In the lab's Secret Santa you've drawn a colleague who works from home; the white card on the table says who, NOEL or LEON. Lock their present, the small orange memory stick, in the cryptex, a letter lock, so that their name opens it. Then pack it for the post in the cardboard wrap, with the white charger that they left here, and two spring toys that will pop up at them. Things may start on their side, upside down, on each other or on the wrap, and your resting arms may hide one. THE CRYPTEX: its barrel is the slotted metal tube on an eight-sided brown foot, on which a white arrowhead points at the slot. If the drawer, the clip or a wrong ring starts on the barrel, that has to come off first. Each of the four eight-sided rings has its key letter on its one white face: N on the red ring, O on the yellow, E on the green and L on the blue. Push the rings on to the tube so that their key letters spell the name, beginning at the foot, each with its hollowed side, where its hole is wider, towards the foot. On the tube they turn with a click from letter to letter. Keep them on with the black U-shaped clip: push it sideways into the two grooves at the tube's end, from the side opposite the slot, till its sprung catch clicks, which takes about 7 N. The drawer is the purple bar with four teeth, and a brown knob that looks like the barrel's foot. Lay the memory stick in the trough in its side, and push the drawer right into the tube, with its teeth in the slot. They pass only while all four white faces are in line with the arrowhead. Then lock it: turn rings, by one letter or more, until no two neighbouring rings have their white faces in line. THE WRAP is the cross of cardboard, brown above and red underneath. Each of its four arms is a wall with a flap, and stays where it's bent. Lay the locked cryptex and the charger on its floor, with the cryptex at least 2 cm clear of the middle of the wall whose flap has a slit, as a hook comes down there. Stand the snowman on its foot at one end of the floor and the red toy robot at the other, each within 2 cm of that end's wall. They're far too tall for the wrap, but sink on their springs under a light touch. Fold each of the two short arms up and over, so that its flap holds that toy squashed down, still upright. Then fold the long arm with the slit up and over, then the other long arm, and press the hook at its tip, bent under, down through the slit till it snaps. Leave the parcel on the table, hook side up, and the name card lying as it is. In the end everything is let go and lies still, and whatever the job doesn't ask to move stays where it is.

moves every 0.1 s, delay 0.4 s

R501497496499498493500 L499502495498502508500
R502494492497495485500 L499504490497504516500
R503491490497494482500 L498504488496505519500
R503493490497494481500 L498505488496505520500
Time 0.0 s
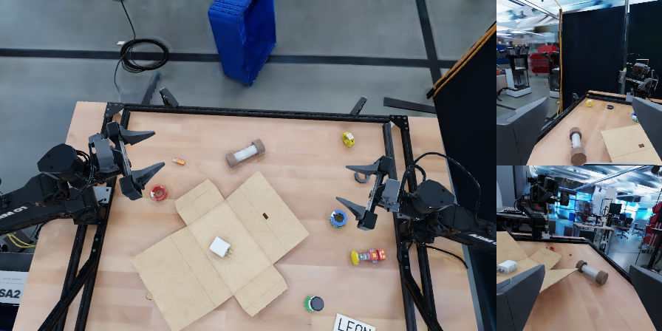C567 R565705320406501534534485593080 L455682332593493536536500407080

R503493490497494481500 L498504488496505520500
R503493490497494481500 L498505488496505520500
R503493490497494482500 L498505488495505519500
R503493490497494482500 L497505488495505519500
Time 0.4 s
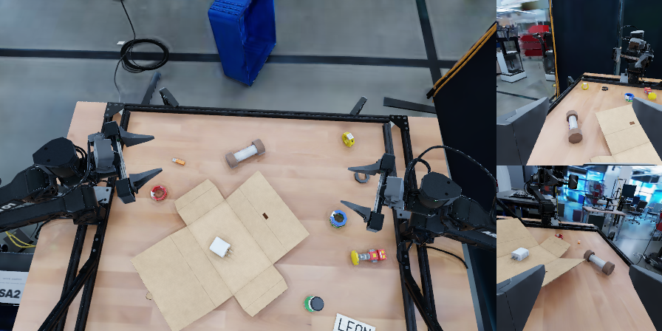C567 R567701316406523527524483596080 L454683328594516530530504405080

R504492490496494482500 L497504489496505519500
R504492490496494481500 L497505489496505520500
R504493490497494481500 L497505488496505520500
R504493490497494481500 L497504488496505520500
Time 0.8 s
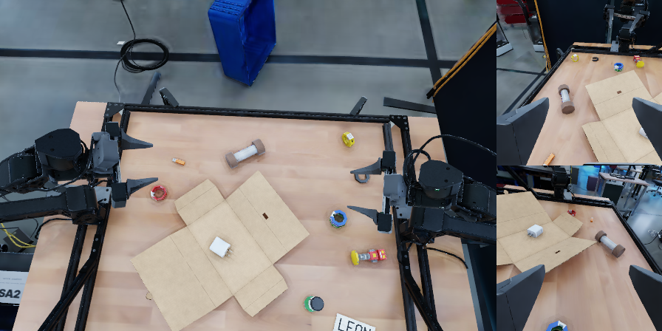C567 R568698312413547518511484598080 L452685323588542521521505402080

R503493490497494482500 L497504488496505520500
R504493490497494482500 L497504488496504520500
R502496494498496489500 L498503493498502511500
R502496495498497490500 L498502494498502510500
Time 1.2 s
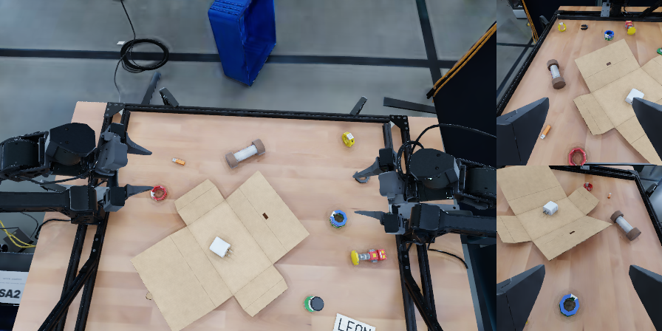C567 R570695308427568507499488599080 L451686318574566513512506401080

R502496495498497488500 L499503494497503512500
R502494494498496488500 L498501492497503512500
R501497496499497494500 L499502496498502507500
R501498497499498495500 L499502496499502505500
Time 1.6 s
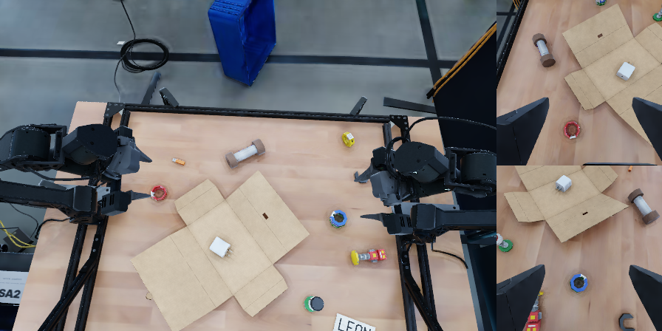C567 R570693305443582500492494599080 L450688315559580508507504400080

R501498497499498494500 L499501496499502506500
R502497496499498493500 L499501495498502508500
R502497496499497493500 L499502496498501508500
R502498496499498492500 L499502495498502507500
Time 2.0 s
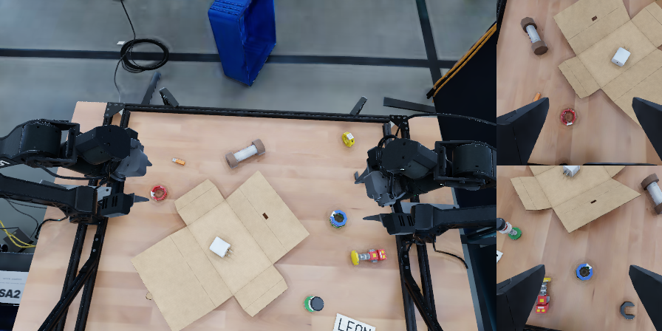C567 R571692303452588496487497599080 L450689313549587504503502400080

R501499498499499495500 L499502497499501505500
hold
hold
hold
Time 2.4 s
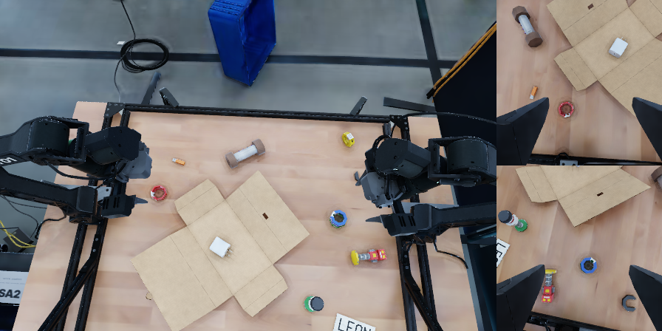C567 R572690302462592493484500599080 L449689311539592501500501400080

hold
R492504508505499500476 L508509508500498499484
R485508516510499501476 L517518517501495497484
R482510521513499502486 L521524522501493497490
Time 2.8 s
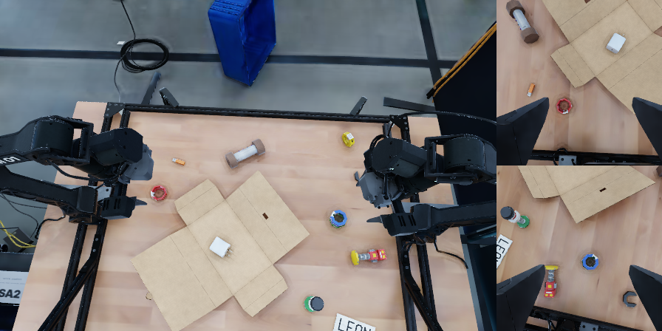C567 R572690302463593493484501599080 L449689310537593500499500400080

R489507514508499501500 L513515513501496498500
R489507514508499501500 L513514513501496498500
R486508517510499501500 L517519517501495497500
R482510521513499501500 L521524521501493496500
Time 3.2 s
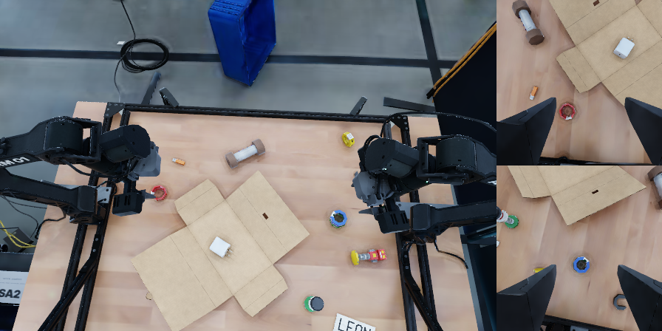C567 R567693308462592503482489598057 L455696316540592503506501400065

R489507513508500501500 L513514513500496498500
R489507513508500501500 L513514513500496498500
R486509518510499502500 L518518517501495497500
R482510522512499502500 L521523521501493496500
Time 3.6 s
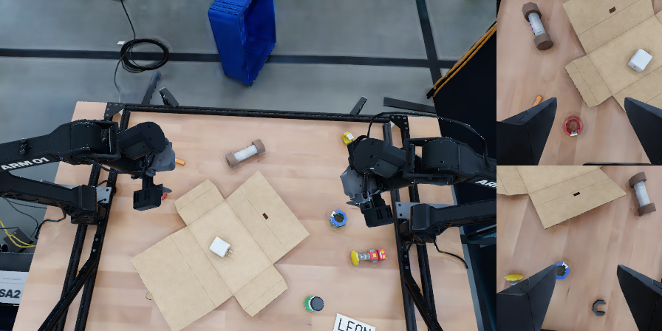C567 R562696313461591513481478596057 L461703322543590507513502401065

R489506513508499501500 L513514513501495498500
R489506513508500501500 L513515513501495498500
R485509517511500501500 L517519517501494497500
R481510521513499502500 L521524521501493496500
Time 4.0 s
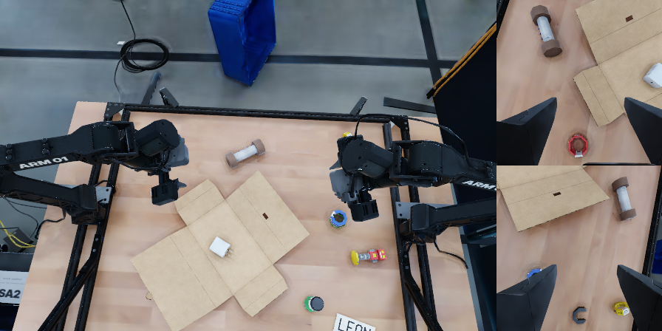C567 R557699320459588525480465591057 L468710328546588510519502402065

R489506513508499501500 L513514514500496498500
R490507513508499501500 L512514514500496498500
R485508518510499501500 L517518518501495497500
R482510522512499501500 L521523521501493496500
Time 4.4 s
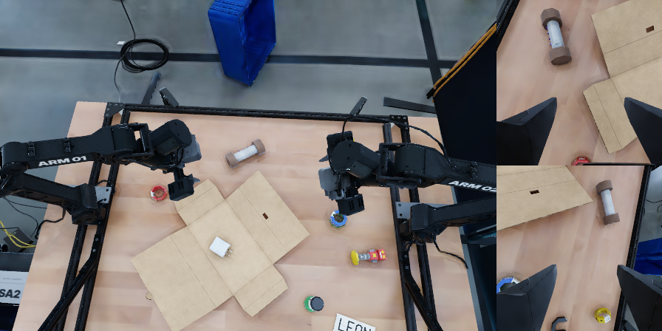C567 R551702326457583536480452585057 L474717334548586515527502404065

R489506514508500501500 L513514513501495497500
R489506513508500501500 L513515513501495498500
R486508516511499501500 L517519518501495498500
R484510519512499502500 L519522520501494497500
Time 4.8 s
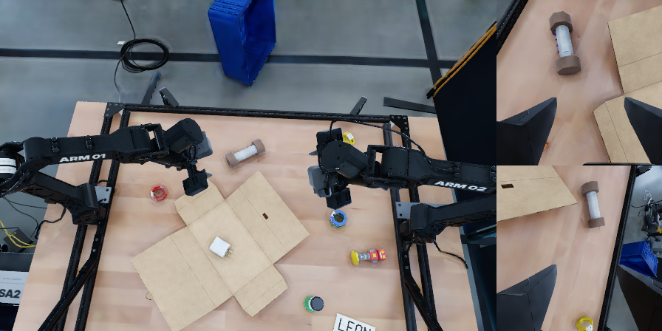C567 R546705333455577546479441578057 L481724340550584519533502406065

R489506513508499501500 L513514513501496497500
R491505511506500501500 L510511511501496498500
R491505510506500501500 L510511510500497498500
R492505510506500501500 L510511510500497499500
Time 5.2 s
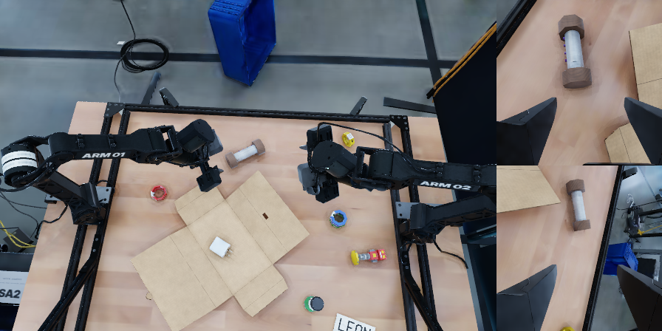C567 R541708339453569555478431569057 L487731346551582524540502408065

R494504508505500500500 L508509508500497499500
R495504507504500500500 L507506507
R496504505503499500500 L505506505500498499500
R497503504503499500500 L504504505
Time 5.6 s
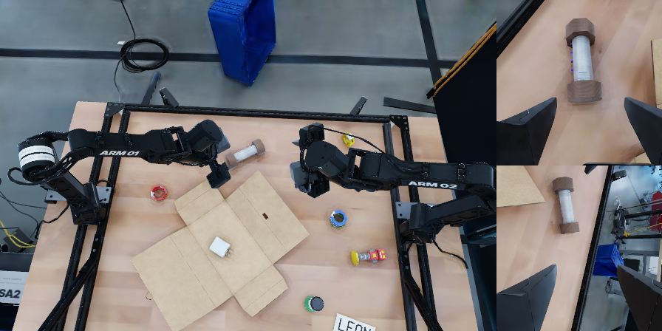C567 R537710344452564560479425563057 L491736350552581527544501410065

R498502503 L503504504501499499500
R498502504502500500500 L503503503
R498501504 L503504503500499499500
R498502503502500500500 L503503503
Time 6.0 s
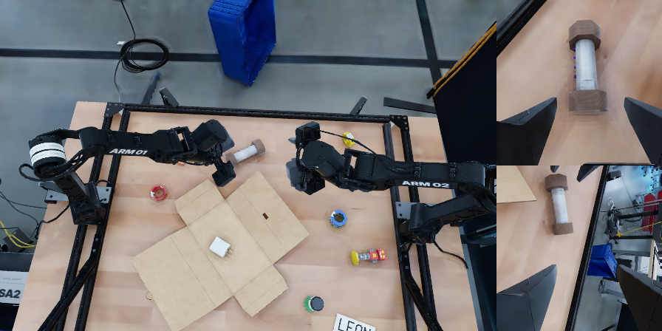C567 R536712346451561563479422559057 L493738352553580528546501411065

R498501502 L503502502500499500500
L501501502
hold
hold
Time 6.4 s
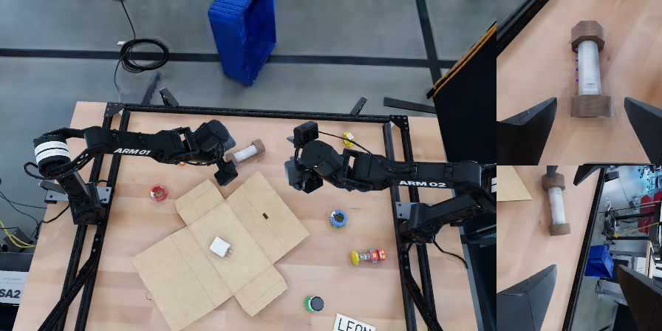C567 R534712347451559564480421557057 L495740353553580529547501412065

hold
L500506500
L501511499
L501513499
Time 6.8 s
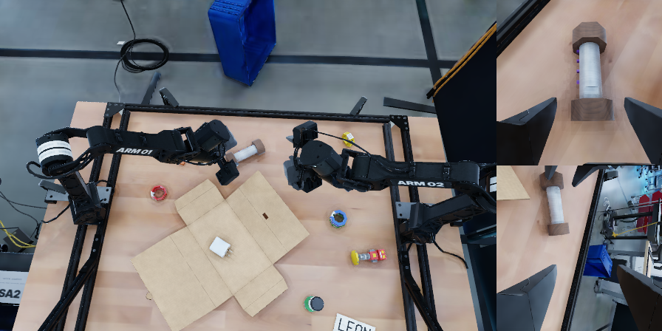C567 R534712348451559564480420557057 L495740354553580529548501412065

L500507499
L500506499
L500506499500499499500
L500506500
L500506499
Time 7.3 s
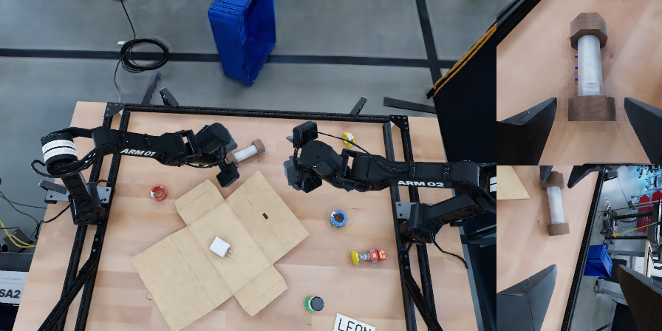C567 R534712348451559564479420557057 L495744353553580529548501412065

L500505499
L500505500
L500506500
L500503500
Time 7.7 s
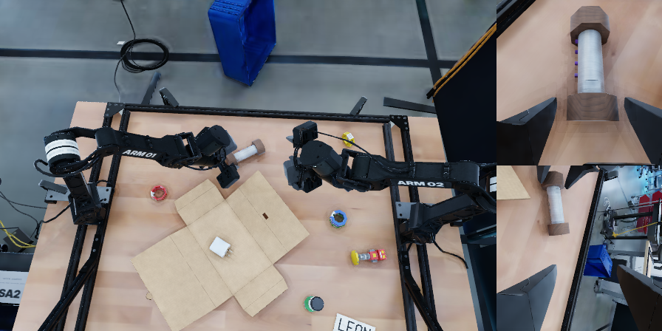C567 R534712348451559564479420557057 L495746353553579530549500413065

hold
hold
hold
L500500500500500500460
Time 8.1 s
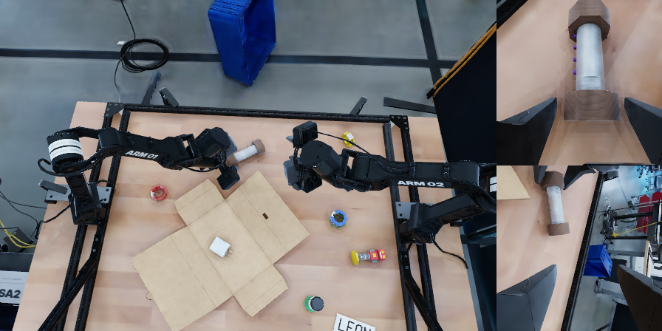C567 R534712348451559564479420557057 L495748353553579530549501413065

L500500500500500500460
L500500500500500500460
L500500500500500500460
L500500500500500500460
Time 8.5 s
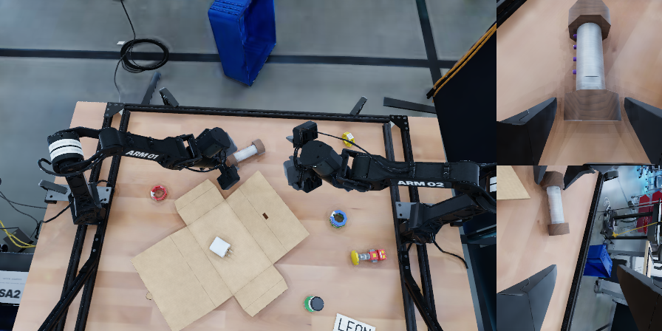C567 R534712348451559564479420557057 L495748353553579530549501413052

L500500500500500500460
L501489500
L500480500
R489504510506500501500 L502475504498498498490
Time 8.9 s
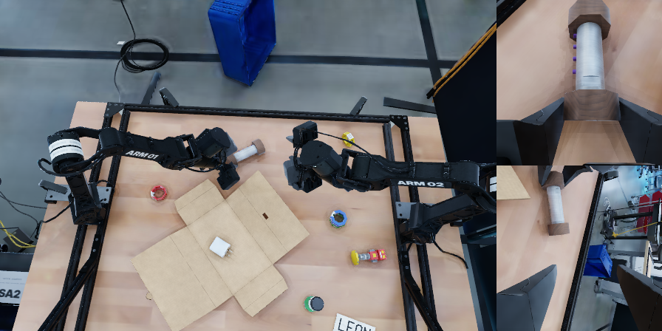C567 R534712348451559564479420557057 L495748353553579530549501413046

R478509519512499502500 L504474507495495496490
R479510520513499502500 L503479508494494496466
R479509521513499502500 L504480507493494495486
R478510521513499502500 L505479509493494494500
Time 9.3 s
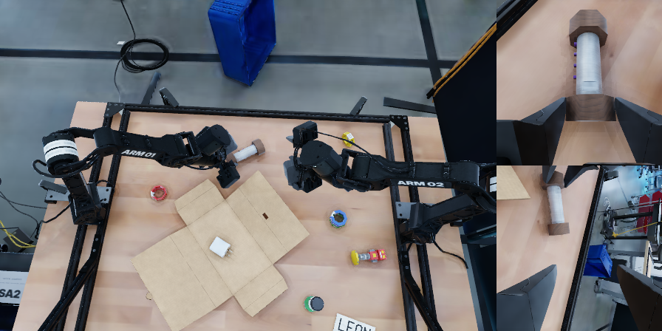C567 R533713349451557566479419555057 L496742354553579530549500413034

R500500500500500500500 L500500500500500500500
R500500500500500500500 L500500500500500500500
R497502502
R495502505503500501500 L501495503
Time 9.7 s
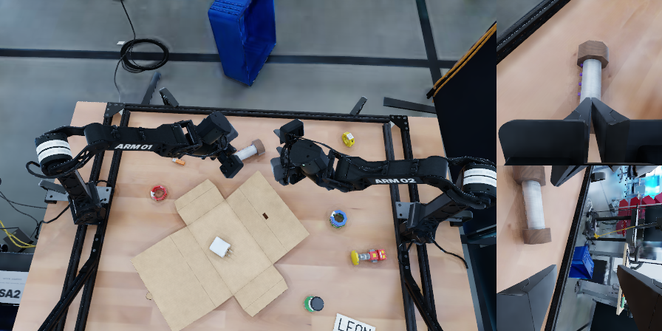C567 R524717358448542574481410538057 L498733357556578528557488418000

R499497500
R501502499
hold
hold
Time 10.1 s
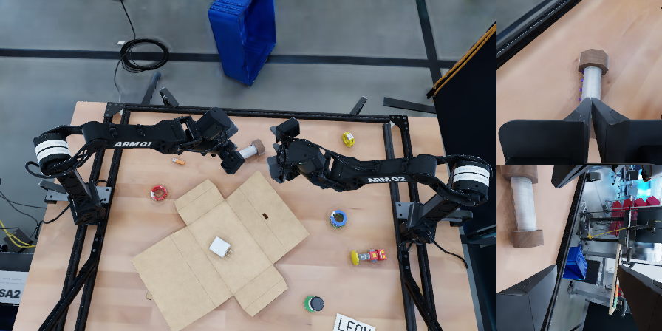C567 R524717358448542574480409538057 L498733357556578528557488419000

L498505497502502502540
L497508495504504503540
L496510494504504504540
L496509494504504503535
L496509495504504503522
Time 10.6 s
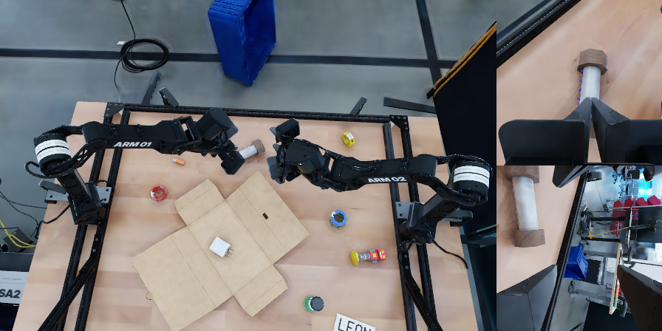C567 R524717358448542574480410538057 L498733357556578528557489418009

L496510494505505503510
L498513496503503502500
L499515497
L499513499501501501500
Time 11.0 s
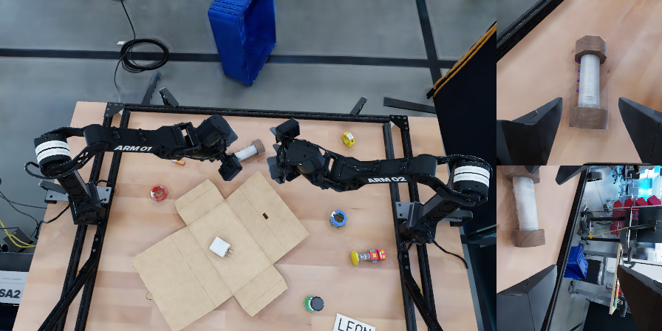C567 R524717358448542574480410538057 L496737354554579529551496414062

L500511500
L500510500
L500508500
L500506500
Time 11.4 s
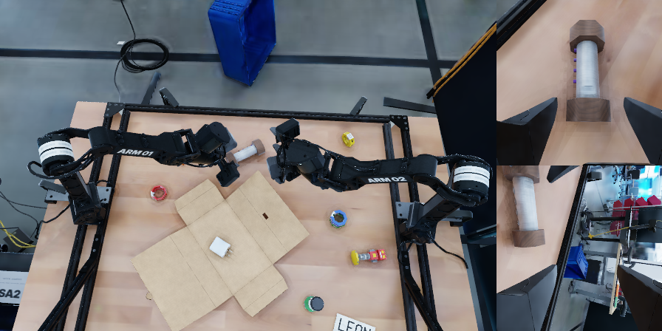C567 R524717358448542574480410538057 L495742353553579530548500413063

L500506500
L500505500
L500505500
L500505500
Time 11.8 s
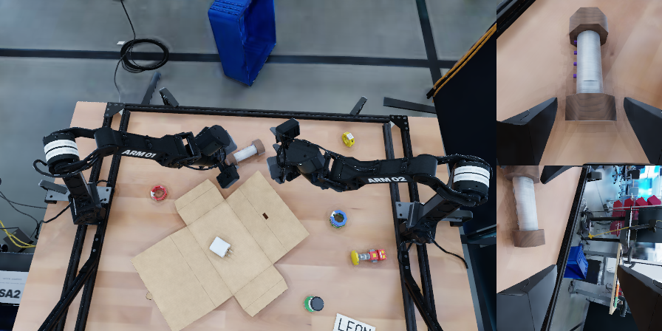C567 R524717358448542574480410538057 L495745353553579530548501412063

L500504500
L500502499
hold
hold
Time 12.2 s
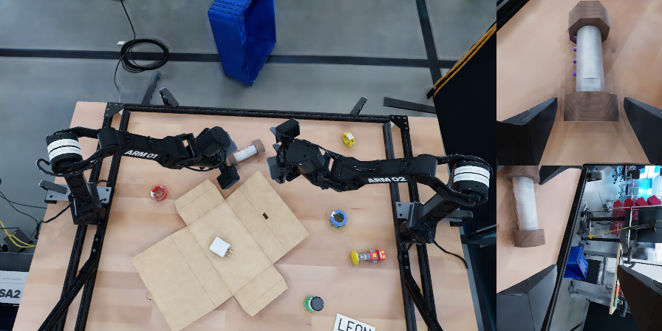C567 R524717358448542574480410538057 L495747353553579530548501412063

hold
hold
hold
hold
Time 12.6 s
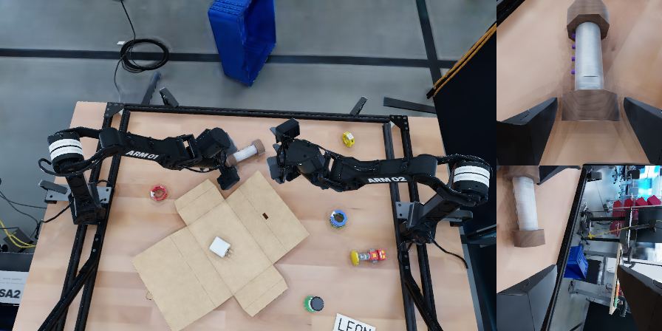C567 R524717358448542574480410538057 L495748353553579530548501412063

hold
hold
hold
hold
hold
L500500501
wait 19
L499501500499499500460
L500500500500500499460
L500500500500500500460
L500501500500500500460
L500500500500500500460
L500501500500500500460
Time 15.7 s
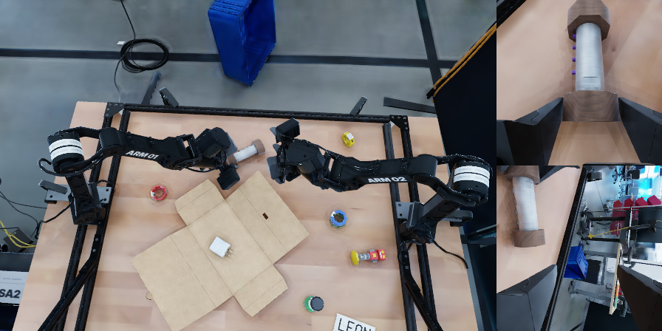C567 R524717358448542574480410538057 L495748353553579530548501412046

L500495500
L499489500
L501483501499499499490
L503479504498498498490
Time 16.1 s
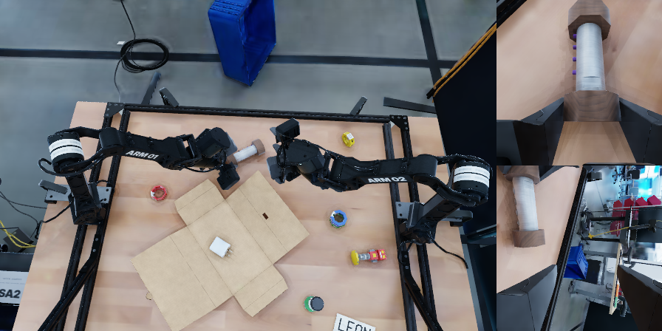C567 R524717358448542574480410538057 L495748353553579530548501412046

L505475507494495495490
L507470511492492493490
L508467512491491492490
L508468512491491493490
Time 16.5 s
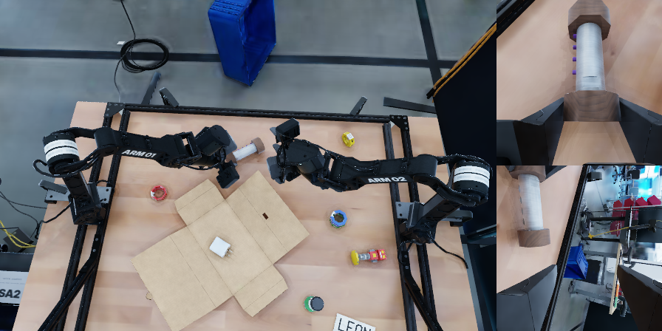C567 R524717358448542574480410538057 L495743354553580530550499413046

R494503506503500501500 L507468513492491493490
R489503510506499502500 L507471511493492493490
R490503509506499501500 L505480507495495495490
R491503510506500500500 L503490503498498497490
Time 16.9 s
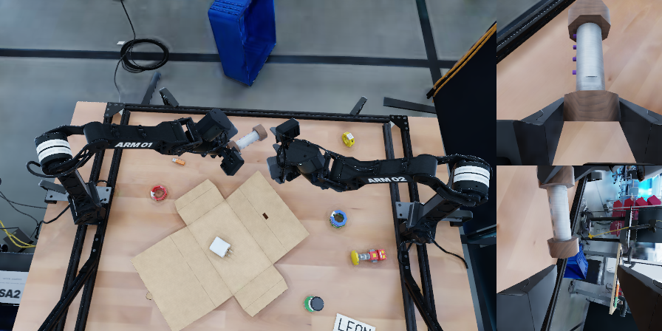C567 R524717358448542574480410538057 L498732358556579527559485421046

R489505509506499501500 L501497501
R490504509506499501500
R494501505504500500500
R495501504503500500500
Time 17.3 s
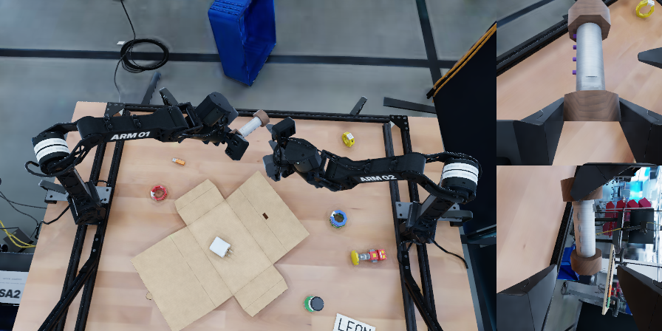C567 R520719362447536577482407531057 L500724361558577526565475428046

R494502504503500501500
R495502505
R495501504502499500500
R496502504502500500500
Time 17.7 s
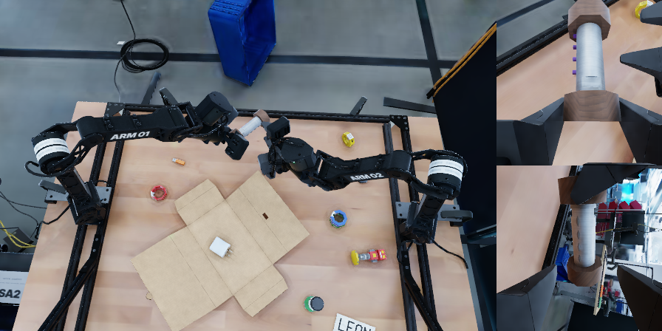C567 R517720364446531578482405525057 L500724361559577526565475428046

R496502504503500500500
R496501503
R497501503502500500500
R499501501
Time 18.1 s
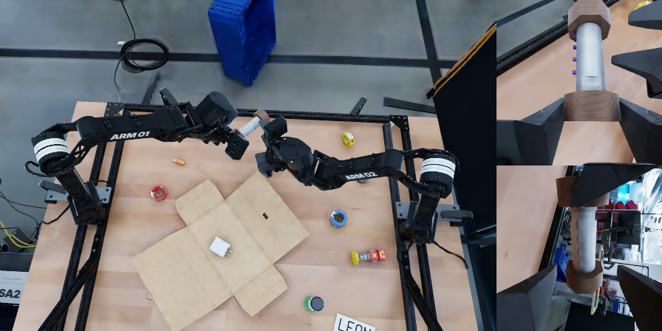C567 R515720366445528579483404522057 L500724361559577526565475428046

hold
hold
hold
hold
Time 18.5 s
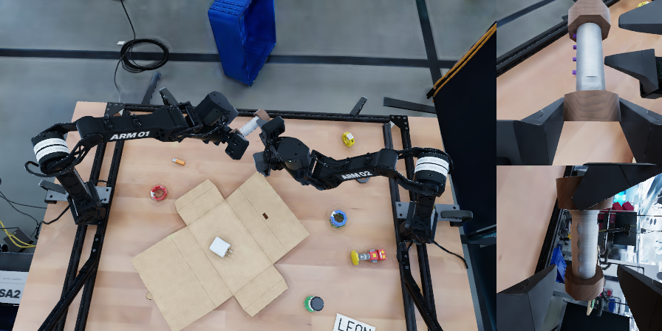C567 R514721367445525580483403519057 L500724361559577526564475428046

R496502505500500500490
R493502509500500500490
R493503509500499500493
R496503504
R496502504
R496501505
